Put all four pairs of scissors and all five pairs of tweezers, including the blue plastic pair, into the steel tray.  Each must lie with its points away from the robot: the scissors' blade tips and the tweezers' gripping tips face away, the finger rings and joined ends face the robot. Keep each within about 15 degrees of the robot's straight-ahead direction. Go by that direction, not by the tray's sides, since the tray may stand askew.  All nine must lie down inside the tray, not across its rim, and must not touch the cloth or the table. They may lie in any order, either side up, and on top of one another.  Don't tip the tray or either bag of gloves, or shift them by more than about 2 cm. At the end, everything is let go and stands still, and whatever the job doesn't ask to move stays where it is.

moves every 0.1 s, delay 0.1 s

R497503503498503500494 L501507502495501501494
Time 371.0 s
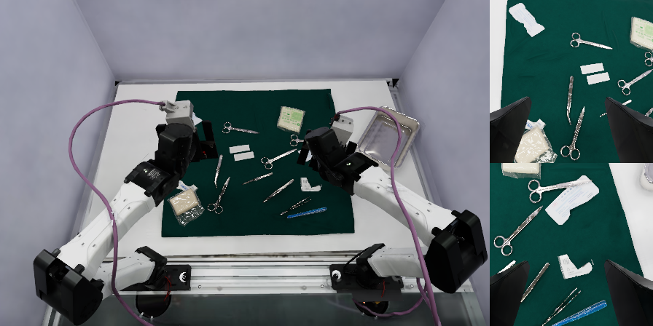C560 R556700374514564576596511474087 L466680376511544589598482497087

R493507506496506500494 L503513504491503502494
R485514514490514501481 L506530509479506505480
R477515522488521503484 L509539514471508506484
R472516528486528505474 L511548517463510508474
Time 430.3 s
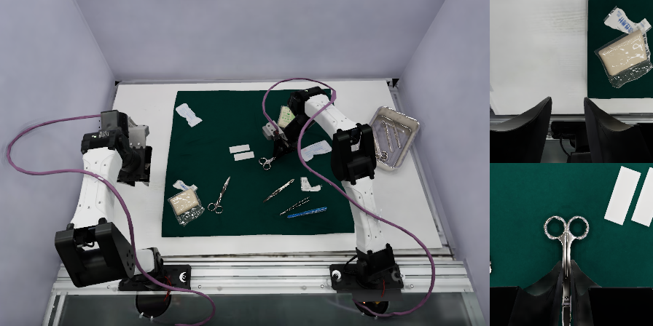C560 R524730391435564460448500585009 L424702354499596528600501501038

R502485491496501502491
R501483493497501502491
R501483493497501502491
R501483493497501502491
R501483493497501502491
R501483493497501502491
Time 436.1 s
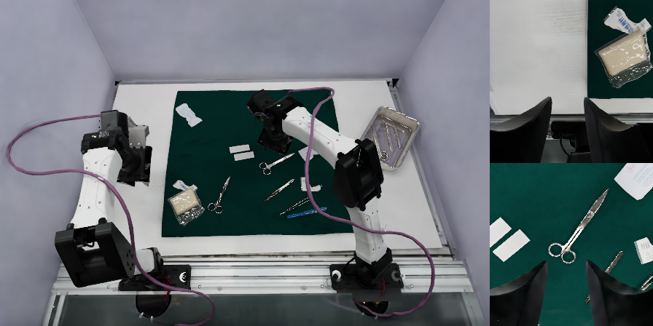C560 R523716391520592534582504442044 L424702354499596528600501501038

R517529497497545494500
R516527500499532494500
R512520503502520494500
R507516507503512495500
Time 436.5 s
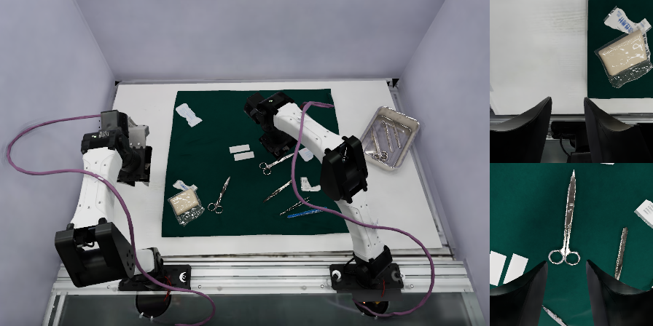C560 R526720389530593520557499418044 L424702354499596528600501501038

R505515507503507495500
R505515508502505494500
R505515508502504494500
R505515508502503494500
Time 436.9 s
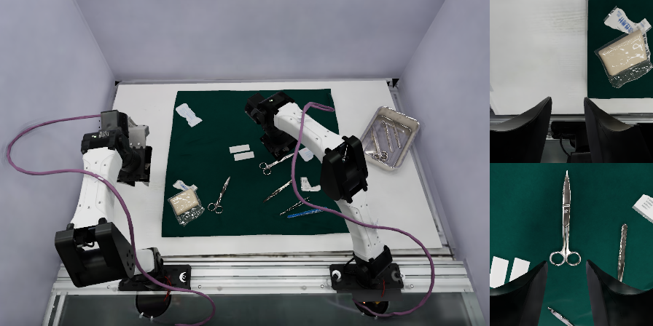C560 R526720388531593519554499416044 L424702354499596528600501501038

R505516508502502494500
R505516508502502494500
R505516508502502494500
R505516508502502494500
R505516508502502494500
R505516508502502494500
R505514508503502495500
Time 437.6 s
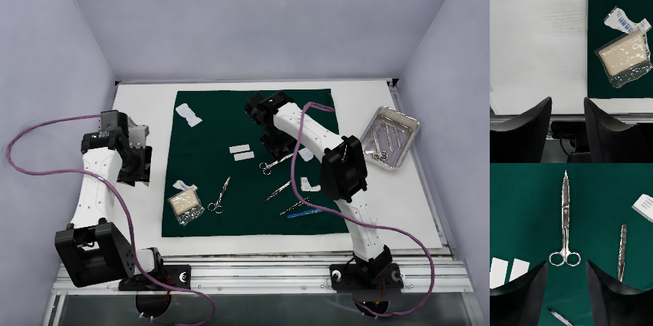C560 R526721388532593518553498415044 L424702354499596528600501501038

R504509508503502496500
R502501508504501498500
R502499506504501498500
R502499506503500498500
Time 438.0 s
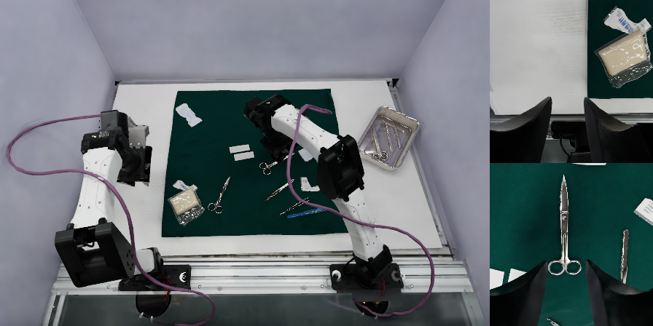C560 R527724389535592517552497415044 L424702354499596528600501501038

R501499505503500498500
R501499505503500499500
R501499505503500499500
R501499505503500499500
R501499505503500499500
R501499505503500499500
R501499504
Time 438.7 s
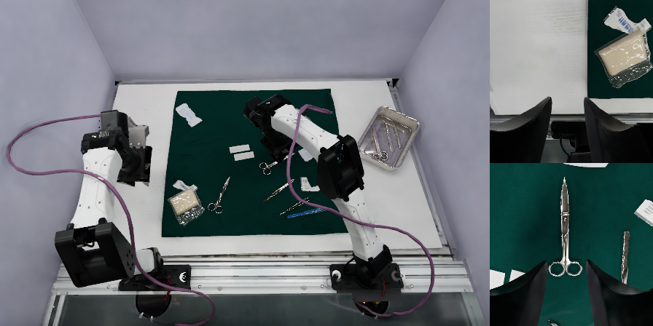C560 R527724390535592518552497414044 L424702354499596528600501501038

R500499503
hold
hold
hold
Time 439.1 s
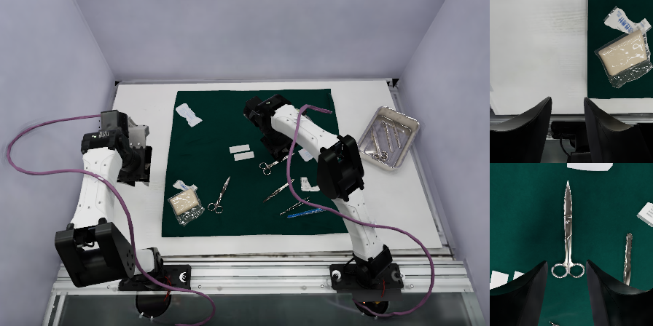C560 R527724390536591520552499414044 L424702354499596528600501501038

R500506501
R500512502
R500522502500501500500
R502530501
R502533501
R502532501
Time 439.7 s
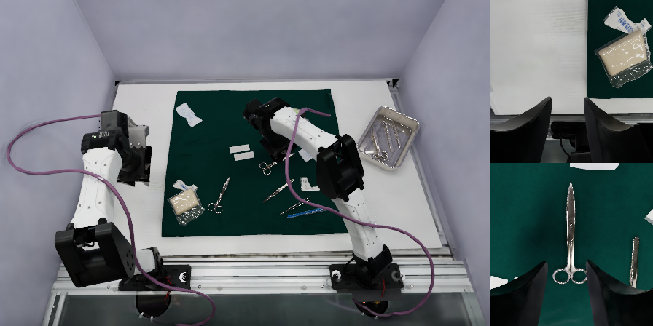C560 R527730391536591520551499414044 L424702354499596528600501501038

R501530501
R502528501
R501525501
R502522501
